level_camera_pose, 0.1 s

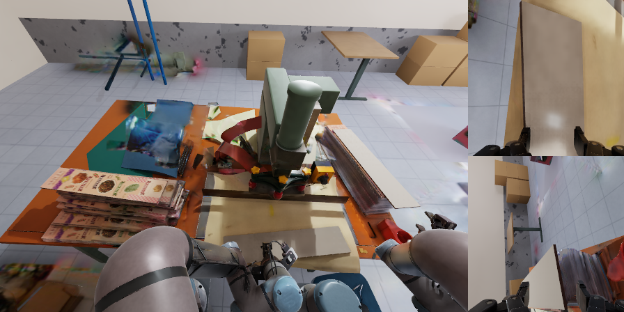R 723 684 317, 33 38 87, -14 93 -35, 57. L 141 871 250, -3 82 57, -3 -57 82, 54. Camera 920, 1 73 68, 100 -2 0
R681671329533538587486593465057 L535718313497582557497443582054

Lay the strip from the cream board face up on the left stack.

R681671329533538587486593465058 L536718310497579561496439579054
